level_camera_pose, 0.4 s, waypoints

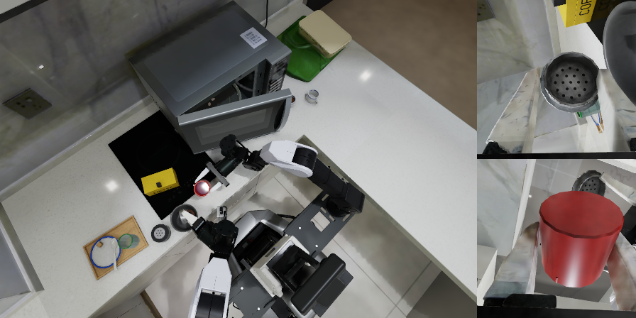R -127 812 188, -73 17 -66, 68 25 -69, 56. L -181 827 84, -78 25 58, 9 95 -30, 47. Camera 926, 0 94 34, 100 0 0
R468703297427517434568525431056 L455707271422525558509595470047

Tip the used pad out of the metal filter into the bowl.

R468703298426517435567525430016 L458702272427528563529595492003
